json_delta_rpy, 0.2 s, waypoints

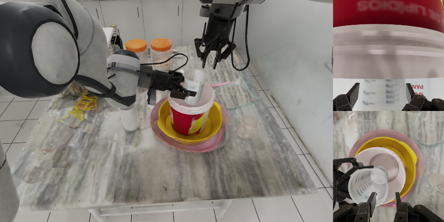R 600 -139 339, 1 8 -100, 0 -100 -8, 36. L 601 -91 232, 8 -95 -30, 100 9 -1, 78. Camera -4 0 717, 70 2 -72, 2 -100 -1

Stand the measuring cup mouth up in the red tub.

{"right": {"position": {"x": -1.9, "y": -0.2, "z": -1.7}, "rotation": {"roll": 0.0, "pitch": -0.1, "yaw": 0.0}}, "left": {"position": {"x": 0.2, "y": 0.0, "z": 0.2}, "rotation": {"roll": 0.0, "pitch": 0.0, "yaw": 0.1}, "grip": 0.43}}
